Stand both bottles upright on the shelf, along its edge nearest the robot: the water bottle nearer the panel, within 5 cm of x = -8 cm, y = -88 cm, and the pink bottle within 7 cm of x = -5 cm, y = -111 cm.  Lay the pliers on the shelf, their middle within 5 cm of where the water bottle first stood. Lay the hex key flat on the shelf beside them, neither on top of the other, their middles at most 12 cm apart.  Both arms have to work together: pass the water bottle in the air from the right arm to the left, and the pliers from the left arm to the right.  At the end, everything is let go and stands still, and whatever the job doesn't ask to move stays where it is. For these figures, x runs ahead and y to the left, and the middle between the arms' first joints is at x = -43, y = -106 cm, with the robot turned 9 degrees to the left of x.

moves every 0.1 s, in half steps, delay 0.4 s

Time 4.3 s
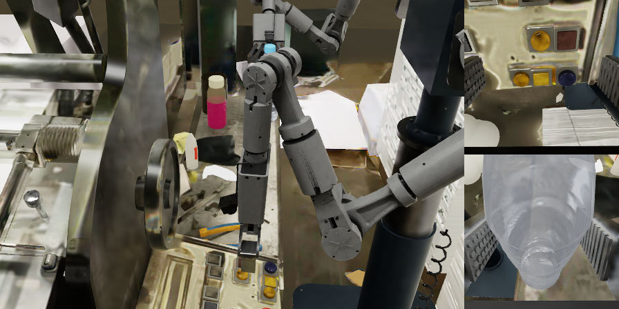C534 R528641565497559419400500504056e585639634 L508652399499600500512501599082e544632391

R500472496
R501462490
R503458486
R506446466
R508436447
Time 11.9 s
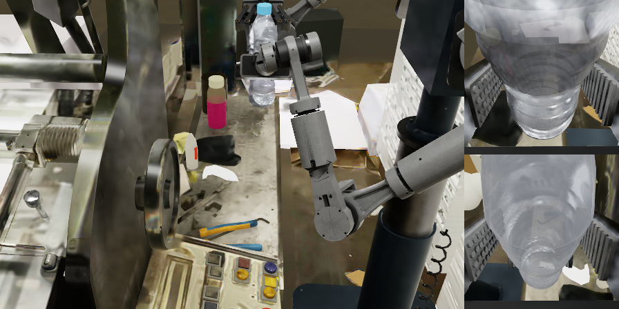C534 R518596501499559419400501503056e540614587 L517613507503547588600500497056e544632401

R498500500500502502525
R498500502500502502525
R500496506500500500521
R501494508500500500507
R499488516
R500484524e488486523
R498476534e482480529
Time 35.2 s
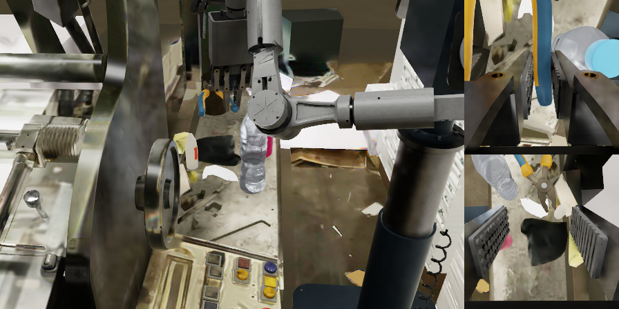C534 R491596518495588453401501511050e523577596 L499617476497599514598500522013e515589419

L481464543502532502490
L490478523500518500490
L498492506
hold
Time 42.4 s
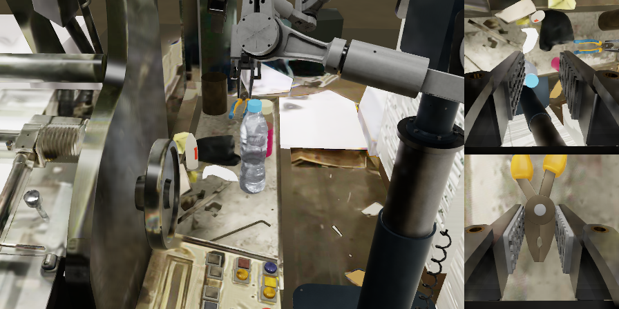C534 R513660570495589454401500511024e567622644 L493573475492595531515471594028e510560422

R513508509e515500507
hold
hold
hold
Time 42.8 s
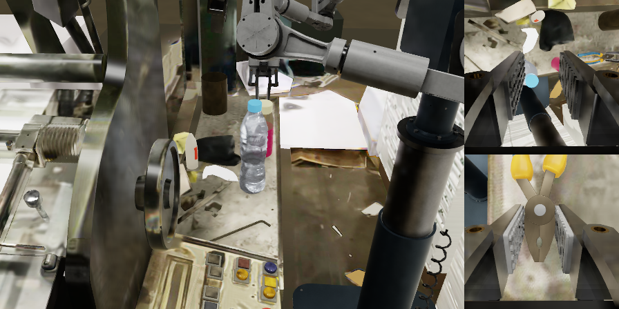C534 R526669580498591458400501508024e581625652 L493573475492595531515471594028e510560422

hold
R500510498
R500518498500498502490
R502516500
R502514500
R500512500
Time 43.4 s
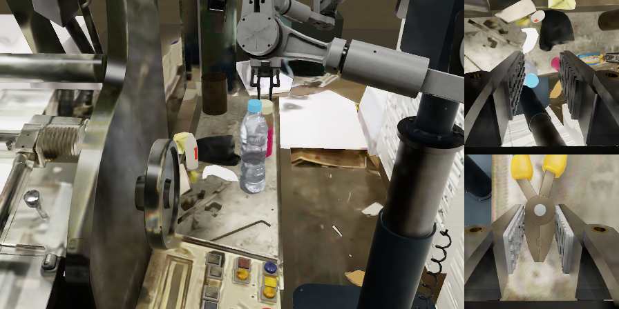C534 R527670580498591458400501508024e583625653 L493573475492595531515471594028e510560422

R500510500
R500506500500500500518
R500504500500500500519
R500496502500500500518
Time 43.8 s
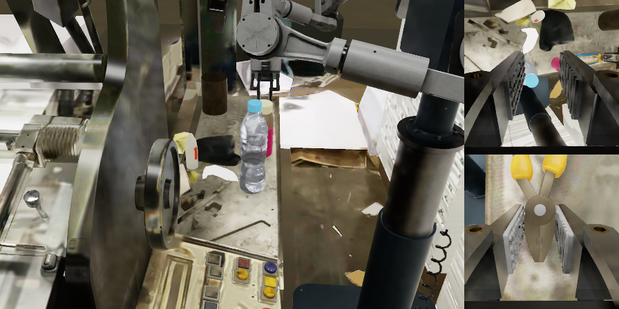C534 R527674581498591458400501507024e584626653 L493573475492595531515471594028e510560422

R500490504500500500507
R501480510
R501474514e493478521
R500466524e494472529
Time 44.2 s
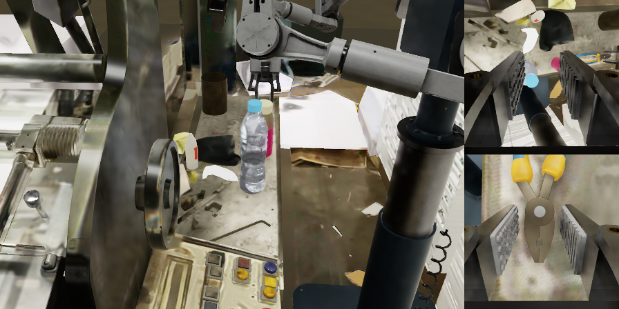C534 R527674580497591458400500507037e585626653 L493573475492595531515471594028e510560422

R502460534
R501448546
R502438556
R503436564
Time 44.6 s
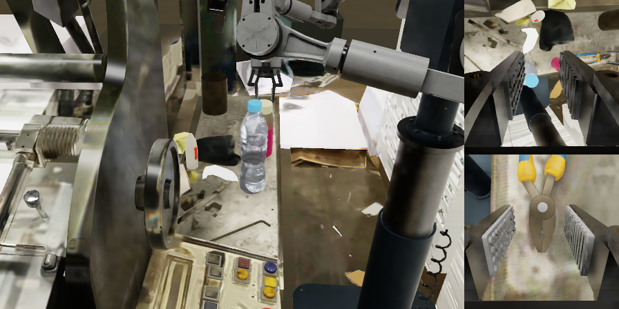C534 R527670582497590457400500507040e584623656 L493573475492595531515471594028e510560422

R503438568
R501466540
R499492512
hold
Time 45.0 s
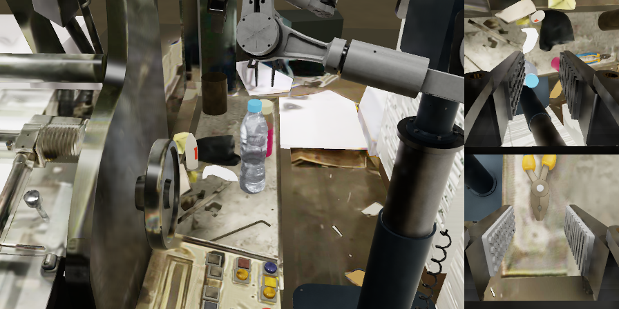C534 R527657592497590457400500507040e583616663 L493573475492595531515471594028e510560422

hold
L496512496498496500500e500508498
L481544487492484501500e499528492
L466588474484468503500e501556482
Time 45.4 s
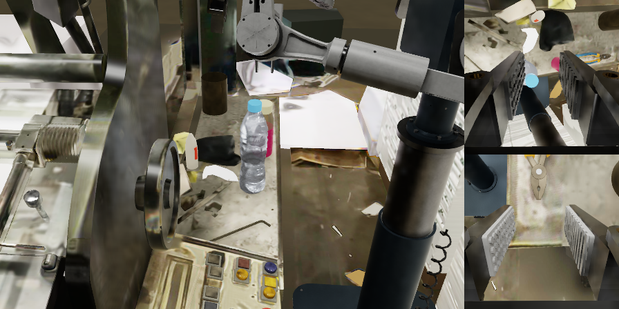C534 R527651599497591458400500507040e584611667 L493573475492595531515471594028e510561422

L461628461478456506500e504584474
L464660446475452508500e512604465
L475682436471452512500e521618458
L495692430469454514500e533626456
L519696428471460516500e545630453
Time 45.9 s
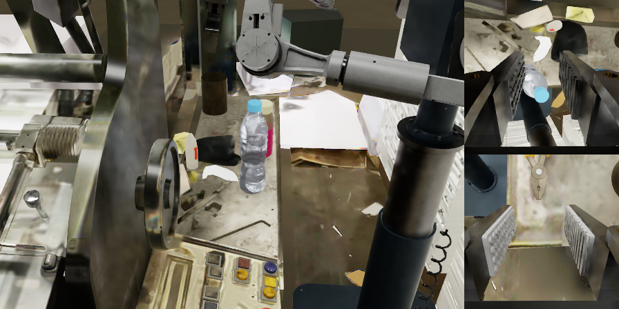C534 R527651599497591458400500507040e584611667 L488586471485597521499479598028e510569419

L543690435477468516500e556628448
L566680443483478515500e566618447
L583662452487486513500e571606451
L593638461490492507500e571590457
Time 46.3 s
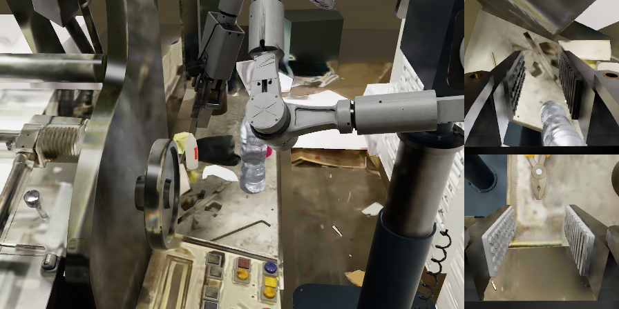C534 R528651599497591458400500507040e584611667 L483623458472596494465496593028e515593411

L590610473496494504500e564570465
L575580485e550550472
L549546490e531530484
L520516497e514512493
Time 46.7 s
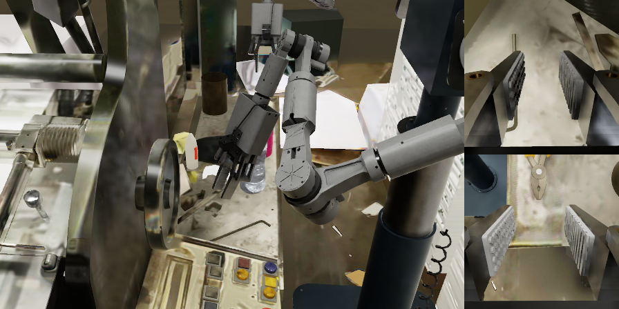C534 R528651599497591458400500507040e584611667 L497658447464591478450501587028e528615401

L504504500
hold
hold
hold
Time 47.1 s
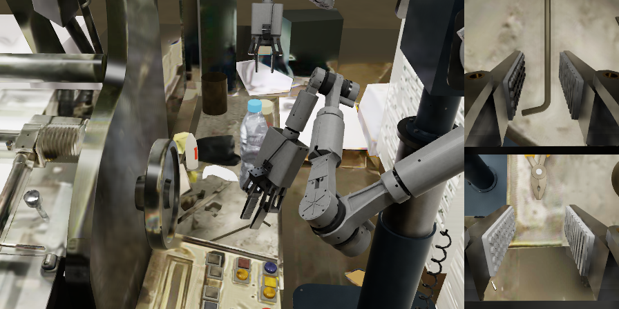C534 R528651599497591458400500507040e584611667 L510672444463590476449501586028e537625396

L500502500502498500494
L498502502502498500494
L498502502500498500495
L496504504
L496504504
L498504502e510510503
